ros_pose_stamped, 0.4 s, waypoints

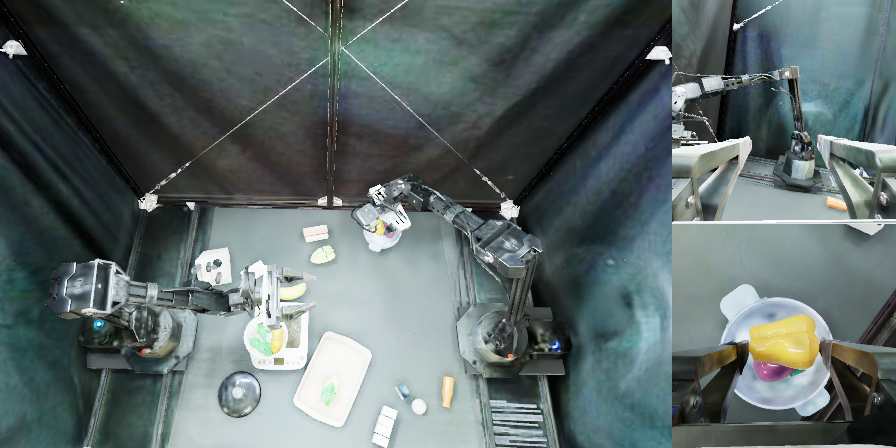R 324 -151 91, -10 24 -97, 83 55 5, 57. L 59 39 281, 10 -96 25, -99 -7 14, 60. Camera -218 4 1217, 43 -2 -90, 1 -100 3
right_pose: {position: {x: 0.3236, y: -0.1506, z: 0.0906}, orientation: {x: -0.467, y: -0.875, z: -0.082, w: 0.103}}
right_gripper: {position: 0.0568}
left_pose: {position: {x: 0.0585, y: 0.0388, z: 0.2805}, orientation: {x: 0.484, y: -0.375, z: 0.547, w: 0.571}}
left_gripper: {position: 0.0598}

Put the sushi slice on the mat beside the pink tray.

right_pose: {position: {x: 0.1795, y: -0.1880, z: 0.1350}, orientation: {x: -0.439, y: -0.892, z: -0.072, w: 0.079}}
right_gripper: {position: 0.0501}
